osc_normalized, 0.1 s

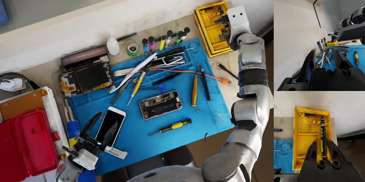R 361 -379 38, 61 -13 -78, -4 -99 13, 25. L 201 49 163, 55 -82 15, -75 -56 -35, 41. Camera 131 -5 867, 16 -6 -99, -32 -95 0

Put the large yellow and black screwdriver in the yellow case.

[-0.003, 0.000, 0.036, 0.000, 0.000, 0.000, 0.40, 0.000, 0.000, 0.000, 0.000, 0.000, 0.000, 0.02]
